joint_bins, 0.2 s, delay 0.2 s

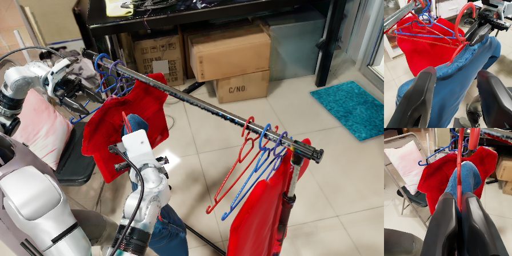R joints 5 -45 -5 -35 45 28 45, 244 -80 186, 45 87 -20, 89 -45 3, 4. L joints -30 51 9 -29 -42 60 -67, 250 67 245, 19 -94 -29, -98 -19 -1, 42. Camera -54 -559 735, 53 51 -68, 64 -77 -7

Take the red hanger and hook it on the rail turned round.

119 123 130 131 133 128 146 0 109 119 109 130 127 129 125 142
